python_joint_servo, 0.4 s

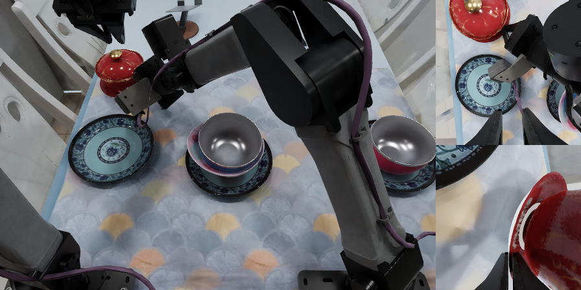R joints 40 132 87 2 -12 -99, 430 174 48, 43 62 -66, 40 52 75, 3. L joints -13 97 104 -83 -4 -14, 336 164 256, 24 2 -97, 3 -100 -1, 15. Camera -86 -9 553, 58 2 -82, 1 -100 -1
right.servo_j([0.695, 2.296, 1.523, 0.037, -0.205, -1.722])
right.gripper.move(0.003)
left.servo_j([-0.233, 1.686, 1.807, -1.457, -0.071, -0.249])
left.gripper.move(0.015)

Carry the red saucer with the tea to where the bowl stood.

right.servo_j([0.701, 2.348, 1.512, 0.087, -0.225, -1.720])
right.gripper.move(0.000)
